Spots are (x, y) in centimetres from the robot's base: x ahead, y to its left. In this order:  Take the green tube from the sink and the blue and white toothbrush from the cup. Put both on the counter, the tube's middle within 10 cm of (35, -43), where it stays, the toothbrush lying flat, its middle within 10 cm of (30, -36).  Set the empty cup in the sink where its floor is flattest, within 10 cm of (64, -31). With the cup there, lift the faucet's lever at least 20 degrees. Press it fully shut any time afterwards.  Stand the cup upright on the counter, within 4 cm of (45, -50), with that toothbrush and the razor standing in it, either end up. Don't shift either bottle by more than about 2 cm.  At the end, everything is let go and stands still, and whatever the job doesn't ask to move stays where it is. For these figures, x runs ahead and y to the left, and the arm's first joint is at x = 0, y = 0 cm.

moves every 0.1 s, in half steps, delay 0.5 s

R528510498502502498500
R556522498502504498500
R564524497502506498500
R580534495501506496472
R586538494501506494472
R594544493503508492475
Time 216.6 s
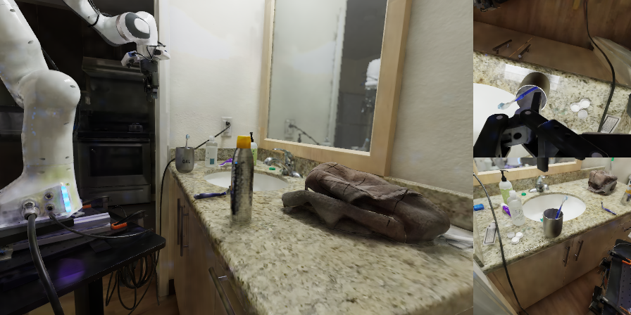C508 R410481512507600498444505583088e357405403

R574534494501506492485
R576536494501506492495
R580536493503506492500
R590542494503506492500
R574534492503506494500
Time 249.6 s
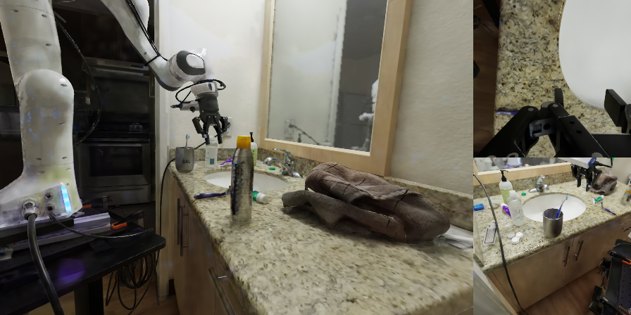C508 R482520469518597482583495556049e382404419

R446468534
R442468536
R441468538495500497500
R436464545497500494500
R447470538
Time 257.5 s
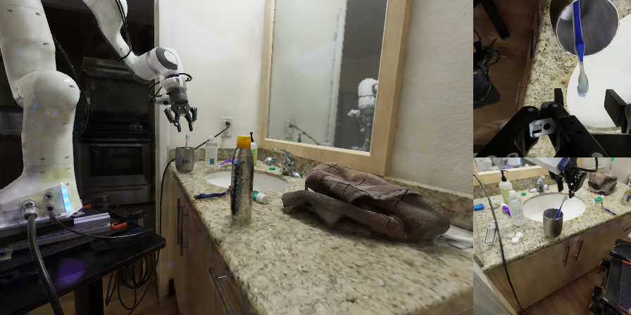C508 R450511498525594479581492558049e373403418

R513528492501496494500
R513526494501496496500
R514520496501496496500
R512516496501496494500
R510512497501496494500
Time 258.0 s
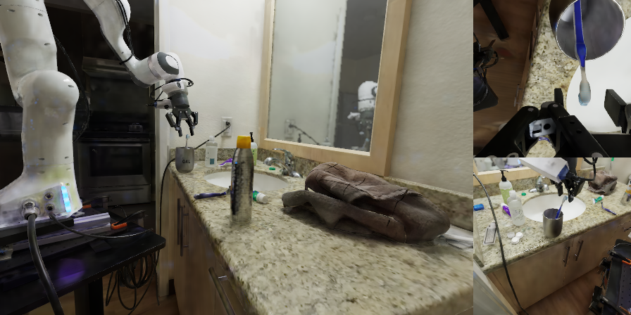C508 R451515497525595479580492559049e374403420

R508510497503496494500
R508510499503496494500
R508510497503498494500
R505508495
R502506498
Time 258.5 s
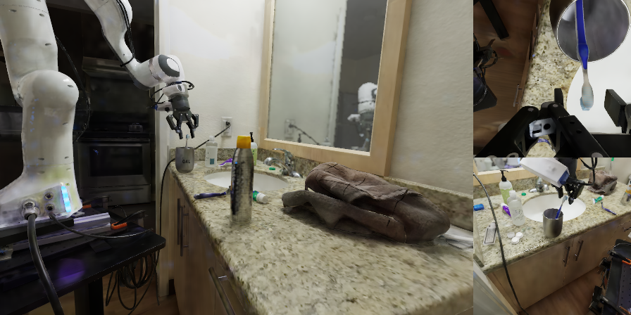C508 R452518497525594479580492559049e375403421

hold
hold
R498496500
R496496501
R496496501
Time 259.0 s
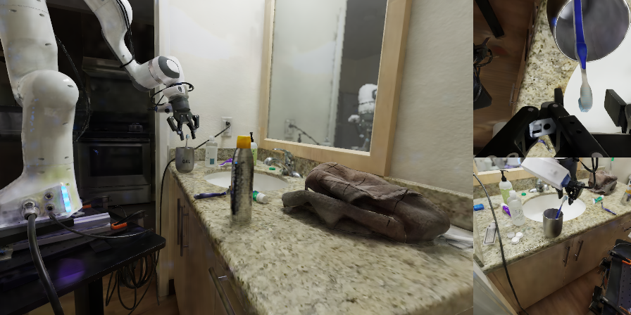C508 R453519496527594480579490561049e375403421

R496496501
R498496500
hold
hold
hold
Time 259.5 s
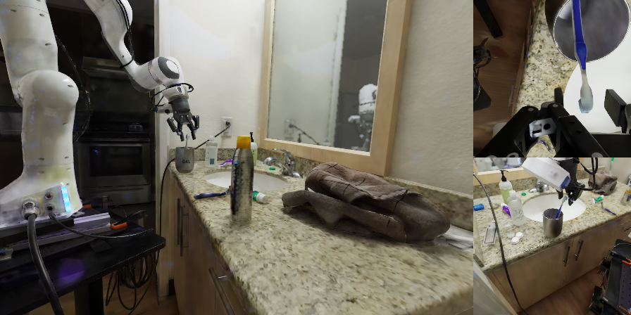C508 R453519496528594480579489560049e375403421

hold
hold
hold
R498500498498498502460
R500500498498498502460
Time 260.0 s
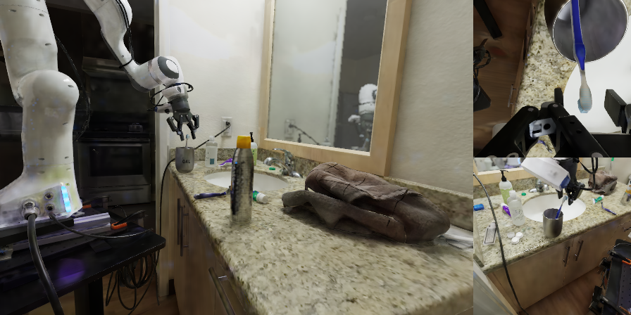C508 R453519497528594481579489560049e375403421

R500500498498500502460
R500500498498500502464
R500500498498498502474
R498500500500498500484
R498500500500498500488
R498500500500498500488
R500500500500500500488
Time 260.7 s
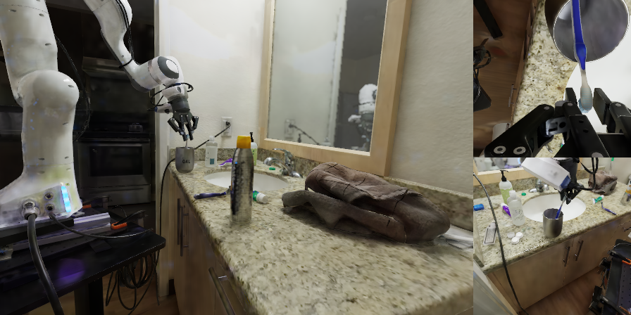C508 R453519497528594480579489560026e375403421

hold
hold
hold
hold
R501464494
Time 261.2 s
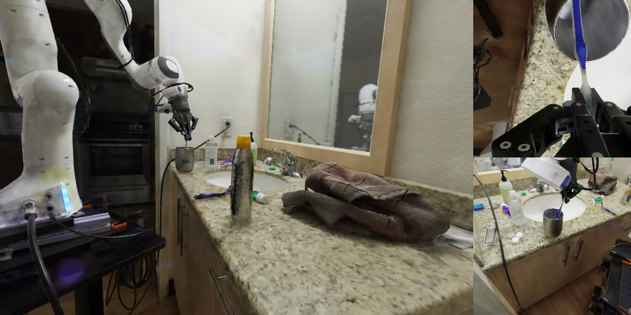C508 R453519496528594480579489560012e375403420

R505430489
R508384483
R512354482
R515340476503498506490
R518340471505496509490
R530388455507486519490
R543436446508476527490
R540476452506478525490
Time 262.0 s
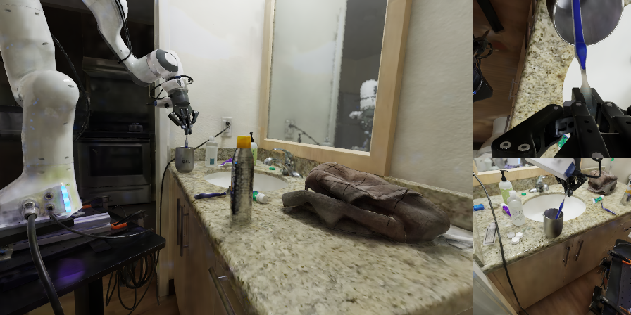C508 R454510494529593479579489561012e372403416

R546506451506476527490
R548522453506472529490
R540522464506476525490
R547532463506474527490
R552540465506472529490
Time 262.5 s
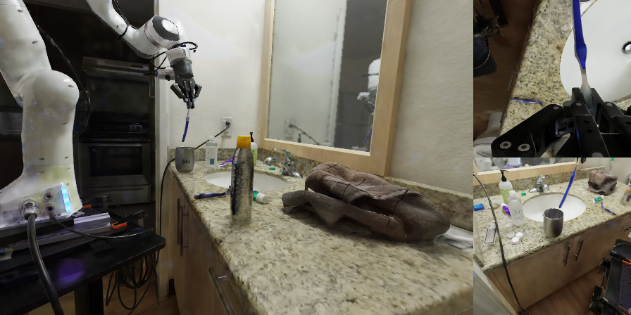C508 R458486485524596483574493567012e366404406

R547534475506478525490
R557542474506476525490
R563548473504472530490
R556540482503478524490
R562546479504476526490
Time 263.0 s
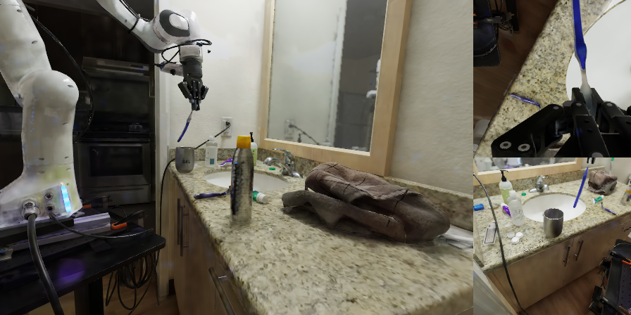C508 R464490474510599489561503579012e368404404

R563552477504474528490
R556544482503478524490
R562552479502478526490
R566558479502474528490
R561548486501478524490
